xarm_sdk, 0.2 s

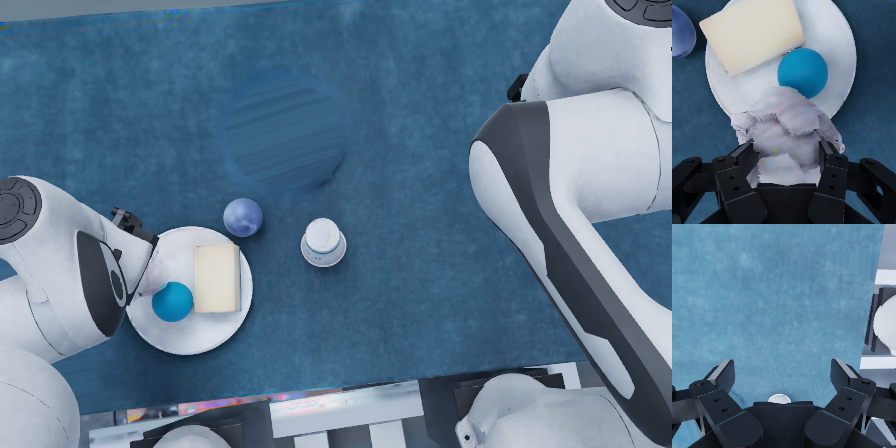R 323 -246 300, -4 -2 -100, -100 -1 4, 85. L 309 293 118, 0 1 -100, -87 49 0, 51. Camera 125 10 994, 22 -3 -97, -15 -99 0
right.set_servo_cartesian([323.2, -246.0, 300.0, 177.5, -1.2, -89.1])
right.set_gripper_position(849)
left.set_servo_cartesian([309.4, 293.5, 118.2, 179.7, 0.3, -119.3])
left.set_gripper_position(510)

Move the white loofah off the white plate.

left.set_servo_cartesian([313.4, 291.2, 122.0, 180.1, 0.2, -119.5])
left.set_gripper_position(113)
